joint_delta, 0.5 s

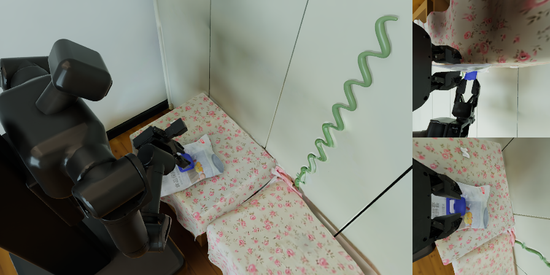R joints -1 -9 45 -113 -64 30 -87, 334 -15 75, 51 -16 -84, -28 -96 0, 42. L joints 21 19 -56 -71 113 -31 -59, 199 39 12, 93 -36 0, 0 0 100, 19. Camera -26 -575 1174, 37 43 -82, 76 -65 0

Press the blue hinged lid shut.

R528496527535544454544499 L500500500500500500500481
